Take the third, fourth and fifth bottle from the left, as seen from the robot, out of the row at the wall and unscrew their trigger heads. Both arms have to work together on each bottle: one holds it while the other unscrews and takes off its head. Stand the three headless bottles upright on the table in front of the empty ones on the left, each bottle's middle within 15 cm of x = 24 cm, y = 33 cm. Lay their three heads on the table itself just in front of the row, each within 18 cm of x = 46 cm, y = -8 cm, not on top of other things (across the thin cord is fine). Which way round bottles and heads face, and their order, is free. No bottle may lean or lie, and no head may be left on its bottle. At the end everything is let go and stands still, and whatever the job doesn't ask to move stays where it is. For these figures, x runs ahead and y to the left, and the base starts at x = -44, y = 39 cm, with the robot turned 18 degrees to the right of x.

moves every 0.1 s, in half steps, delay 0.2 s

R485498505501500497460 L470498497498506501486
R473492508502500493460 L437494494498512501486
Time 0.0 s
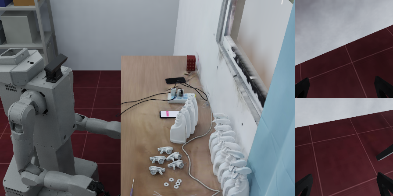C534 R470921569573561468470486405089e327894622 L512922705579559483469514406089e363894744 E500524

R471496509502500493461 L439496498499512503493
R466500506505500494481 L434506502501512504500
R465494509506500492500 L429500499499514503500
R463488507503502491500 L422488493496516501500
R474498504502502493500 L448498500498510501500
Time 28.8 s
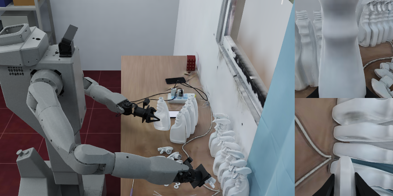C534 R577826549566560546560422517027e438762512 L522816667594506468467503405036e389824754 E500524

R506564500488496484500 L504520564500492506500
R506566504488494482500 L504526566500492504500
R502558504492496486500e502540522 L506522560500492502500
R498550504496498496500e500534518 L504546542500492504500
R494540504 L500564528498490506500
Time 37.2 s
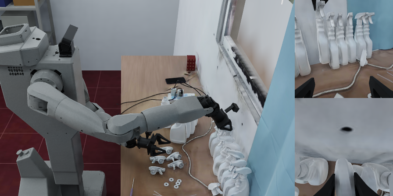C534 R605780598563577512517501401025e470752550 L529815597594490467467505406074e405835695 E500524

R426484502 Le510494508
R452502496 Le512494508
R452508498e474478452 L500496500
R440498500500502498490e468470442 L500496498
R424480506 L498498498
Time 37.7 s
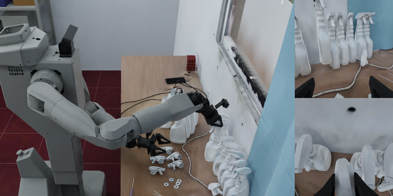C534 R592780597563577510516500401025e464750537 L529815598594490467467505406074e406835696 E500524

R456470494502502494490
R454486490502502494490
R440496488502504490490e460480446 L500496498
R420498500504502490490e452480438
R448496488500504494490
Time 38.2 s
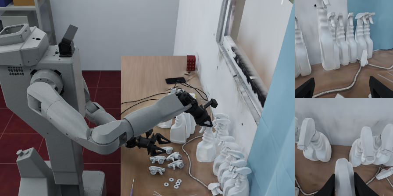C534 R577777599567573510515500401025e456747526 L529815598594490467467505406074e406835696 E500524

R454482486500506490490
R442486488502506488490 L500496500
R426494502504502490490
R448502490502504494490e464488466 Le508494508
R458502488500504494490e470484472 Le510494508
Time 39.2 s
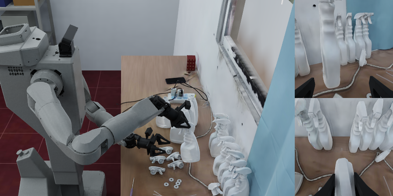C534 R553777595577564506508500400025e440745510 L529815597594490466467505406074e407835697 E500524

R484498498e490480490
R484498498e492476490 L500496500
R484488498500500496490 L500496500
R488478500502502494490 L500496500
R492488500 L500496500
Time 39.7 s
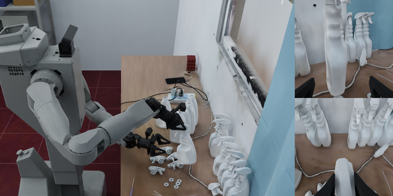C534 R548778594578563505507500400025e438744508 L529815597594490467467505406074e407835697 E500524

R496496500 L500496500
R498496502 L500496500
R498496502
hold
hold
R500496500
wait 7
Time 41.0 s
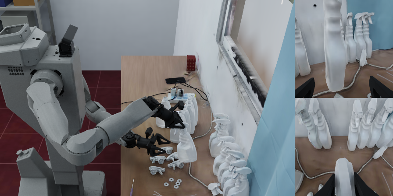C534 R547777594579561505506500400025e437743507 L529815597594490467467505406074e409834695 E500524

L526502496500488502500
L550508494500476502500
L566506484500476500500
L564494476500482500500
L570488482500490500500
L574482484
L552484486
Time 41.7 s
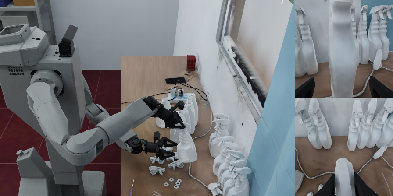C534 R547777594579561505506500400025e437743507 L543817596598492483484505401074e415831685 E500524

L532490494e536480498
L518494494e528484506
L510498496502500498460
L506500502500500500460
L500500500500500500460
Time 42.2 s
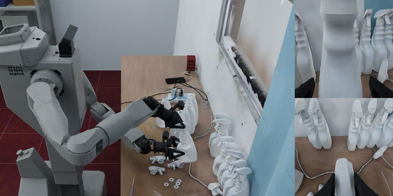C534 R547777594579561505506500400025e437743507 L552814594598491484484505401061e423826681 E500524

L498502498500500500460
L498500498500500500465
L498498498500500500465
L500500500500500500465
R500496502496484498490 L500498500502508500490
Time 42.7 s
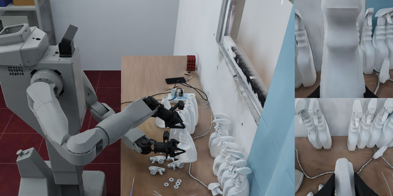C534 R547777594579561505506500400025e436743506 L552815594598491484484504401035e423826682 E500524

R500496502492466498490 L500498500504514500490
R500496500492460500490 L500502500506518500490
R500494496492462500490 L500500500504518502490
R502492494492464498490 L502498502504516502490e522492546
R502494498492464498490 L502498504504516500490e524490546
R502494498492462500490 L504494506506518498490
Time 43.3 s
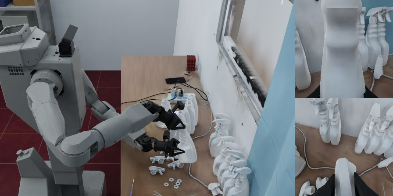C534 R547778595574562527539494408025e431742503 L552816594595492471471505404035e425826688 E500524

R500492500492462500490 L504494506506516500490
R500488498492464498490e494500496 L502498502506516502490
R500490498490462498490e498502500 L502498502504516502490
R500494498492462500490 L502500502504516502490
R500498498492464502490 L500504504506516502490
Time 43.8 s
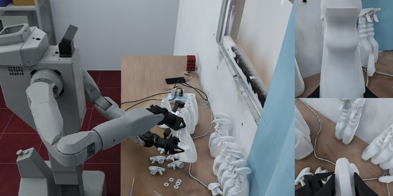C534 R546776595561564546568486428025e429740502 L552814594590492457457509410035e428825697 E500524

R502488500492464500490 L502500506506516500490
R502480502492462498490 L506494508504516500490
R502480502492462498490e520500512 L506490506504516500490
R504486500492462498490e522506516 L506490506504514500490
R504502500492464500490 L504490504504516498490
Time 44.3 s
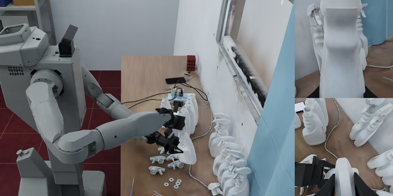C534 R544774595542568560589483458025e431738503 L552817595582496443444512418035e431824703 E500524

R500514498490464502490 L504490504502516498490
R500488502494478500490 L504492504502508500490
R502468502498494498490 L506492506
R500470502e500504500 L502492502
R498480500e498508500 L502494500
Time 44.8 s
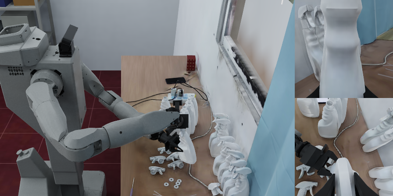C534 R544772595527571565596481481025e436738506 L553816596577497436437514424035e434822707 E500524

R496492498 L502494500
R492504496 L502494500
R494492498 L500496500
R496486498 L500496500
R498486498
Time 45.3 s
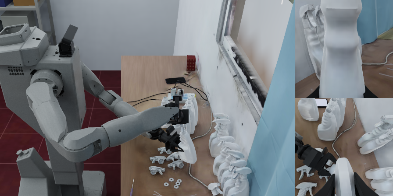C534 R544768596527571565596480481025e436737506 L553816596577497436437514424035e434822708 E500524

R498490500
R498494500
hold
L500496500
hold
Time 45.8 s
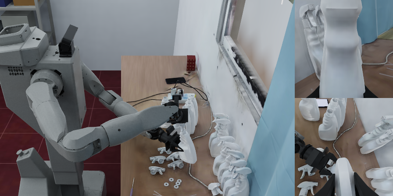C534 R543767595527571565596481481025e436737506 L553816596577497436437514424035e433822709 E500524

L500496500
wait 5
R528498486494496490505 L476496518498494502505
R554498472488492478500 L452494534498488504500
R546496478492496482500 L456494524498494502500
R542508486494496488500 L454516532500494506500
R548522482492492486500 L450512544500492506500
R564532472490494482500 L436496546498492504500
R550546478492494482500 L436504546500490504500
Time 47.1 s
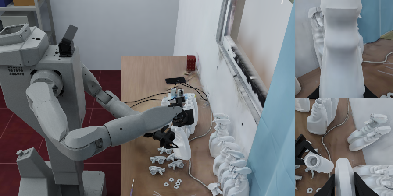C534 R554768589534571561593465489025e438737507 L543813602581497442442511419035e426826714 E500524

R536566482492494484500 L438506548500490504500
R528578484490494486500e506538508 L438502546498490504500e432520530
R518554490494496492500e504530506 L460502532500494504500e450514516
R514556496496496490500 L460506534500494504500
R518560494492494486500 L452506542500492504500
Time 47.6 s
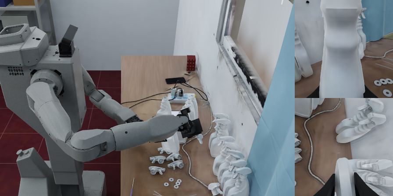C534 R563781584541570558587452496025e441742510 L529812614586499449449508414035e413830723 E500524

R522568490490494484500 L444494550498490502500
R512552494494496490500 L462504538500494504500
R510558494494496490500e500530506 L472510544502494504500
R518562490492494486500 L476508560500492504500
R522574490494494484500 L474498572498490502500
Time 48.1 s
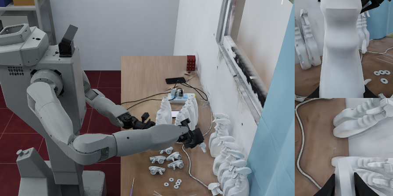C534 R567794582547569555581441504025e441748511 L519814622589503454454507412035e403832730 E500524

R508562494494496492500 L482502550500494502500
R508560494494496492500 L490512548500494504500
R518560492492494486500 L498510560500492506500e464496522
R524566490492494482500 L500504574498490504500e460494528
R512552496494496492500e504532514 L496508550500494504500
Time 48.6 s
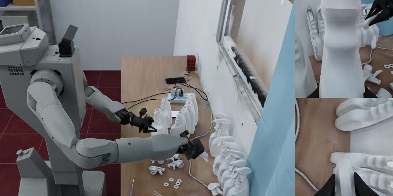C534 R572808579554565554572431511025e442754513 L517812637592503460460504408035e396831738 E500524

R506560496494494492500e502536514 L500514550500494504500
R512566496492494486500 L506510562500492504500
R514578492490494484500 L510506576498490504500
R508550500494496492500 L506506552500494502500
R504550502494494492500 L504516548500492502500
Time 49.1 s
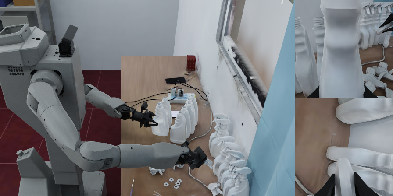C534 R577821577560560552561423519025e443761516 L519814652594506467467502406035e390830743 E500524

R508554500492492484500 L506524556500490504500
R512556500492494482500e502536520 L504530558500490506500
R506568502490494482500e500544522 L504544548500490506500e470502498
R500586504488492482500 L504562536498488506500e468508482
R496570506492492488500 L500558516498490506500
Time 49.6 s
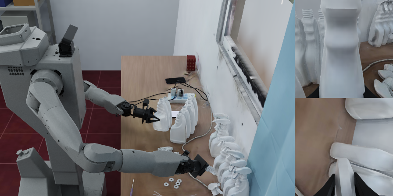C534 R580832576566555551548416528025e444767520 L521818665596508474474501403035e386829747 E500524

R496544506 L494540498
R500526504 L496520498
R506508500 L498512500500500498529
R502506502 L500504500500500500529
R498502504500500500514 L500502500502500500519
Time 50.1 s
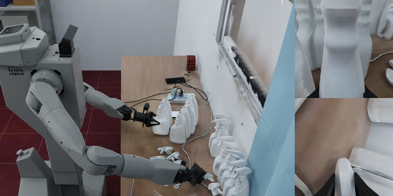C534 R579845576567553551543415532025e445773524 L521828667597510479479499402045e382830745 E500524

R496500502500500500511
R478500500500500500507 L472498506
R460500500 L446496512
R450502494e460500464 L424492514500502500513
R452502488e460500466 L420498520500500502513
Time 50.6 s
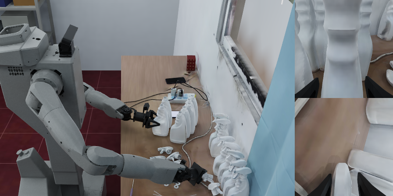C534 R576844579567553552542415532036e443773522 L517826668597509479479499402063e379829747 E500524

R452504490 L424494520502500502507
R462486496506508506500 L432486492500504498500
R474466496514518510500 L436484468500510496500e458490506
R484462498516518508500 L450486466500510498500
R488460498514516508500 L472492448498510498500
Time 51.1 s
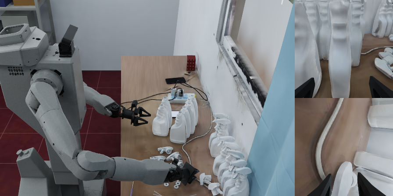C534 R566842577568553550547415525036e435772514 L501824669597508476476501403075e368826753 E500524

R490456498514518510500 L492494432498512496500
R490448498516518508500 L502492422498514496500
R494468498510512504500 L508488454498508496500
R500468496510512506500 L510490456500508494500
R502460498514516510500 L510494440500510494500
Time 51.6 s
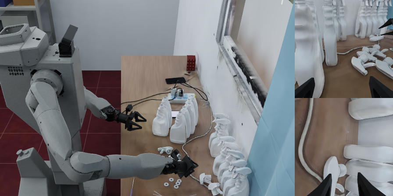C534 R565830577573551546554416507036e431770510 L496822653594505466466498406075e368828748 E500524

R506446504516518508500 L510494424498512494500
R504462502508510504500e494502498 L508488450498508496500
R506464500508512504500e494502498 L514488454498506496500
R504466498514516508500 L522494444500504496500e524518448
R500466504516518512500 L530494430500504494500e532520434
